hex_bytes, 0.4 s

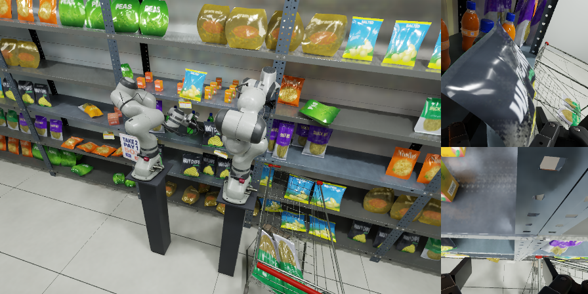R 324 619 1395, 14 87 47, 97 -2 -25, 88. L -37 934 1584, 90 41 -16, -5 -25 -97, 72. Camera 1415, 4 56 83, 100 -6 0

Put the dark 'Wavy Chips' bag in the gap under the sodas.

8008008008008008000007FD80A8158077F47FD53C
